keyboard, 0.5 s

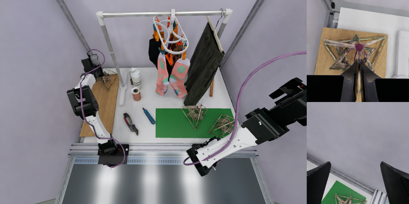R 522 403 227, 88 6 47, 47 0 -88, 86. L -434 714 686, -9 53 84, 99 -4 13, 4. Camera 865, -3 87 49, 100 3 0

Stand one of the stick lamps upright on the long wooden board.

L> d1 f1 x4
